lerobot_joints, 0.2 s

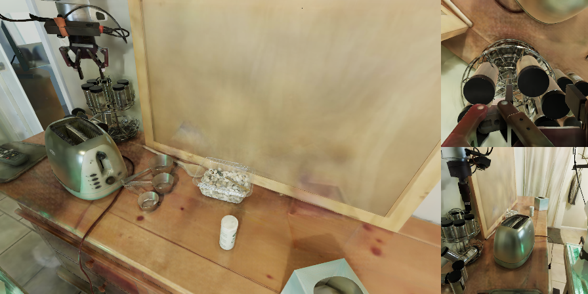R joints 20 7 -4 -96 1 102 -27, 568 169 280, -2 -1 -100, -68 73 1, 61. Camera 95 -571 544, 74 34 -58, 46 -89 6
{"j1.pos": 20.3, "j2.pos": 7.0, "j3.pos": -4.1, "j4.pos": -96.2, "j5.pos": 1.1, "j6.pos": 102.1, "j7.pos": -26.5, "grip.pos": 69}

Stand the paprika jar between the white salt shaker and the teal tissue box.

{"j1.pos": 20.3, "j2.pos": 6.3, "j3.pos": -4.0, "j4.pos": -101.5, "j5.pos": 1.1, "j6.pos": 108.0, "j7.pos": -27.1, "grip.pos": 69}
